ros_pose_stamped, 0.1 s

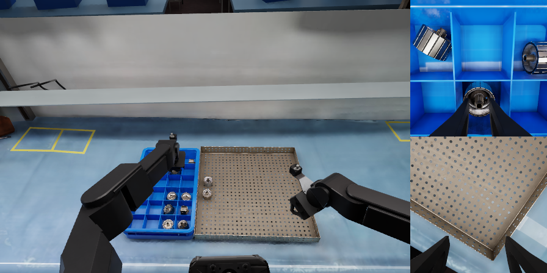R 414 -254 140, 29 16 -94, 50 -86 1, 60. L 652 162 42, 26 -2 -97, -4 -100 1, 21. Camera -20 20 843, 73 2 -68, 0 -100 -3
right_pose: {position: {x: 0.4140, y: -0.2540, z: 0.1397}, orientation: {x: -0.951, y: -0.258, z: -0.165, w: 0.042}}
right_gripper: {position: 0.0598}
left_pose: {position: {x: 0.6518, y: 0.1624, z: 0.0425}, orientation: {x: 0.991, y: -0.020, z: 0.129, w: 0.005}}
left_gripper: {position: 0.0214}

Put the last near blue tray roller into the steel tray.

right_pose: {position: {x: 0.4140, y: -0.2540, z: 0.1396}, orientation: {x: -0.951, y: -0.258, z: -0.165, w: 0.041}}
right_gripper: {position: 0.0603}
left_pose: {position: {x: 0.6519, y: 0.1596, z: 0.0427}, orientation: {x: 0.991, y: -0.022, z: 0.130, w: 0.006}}
left_gripper: {position: 0.0224}
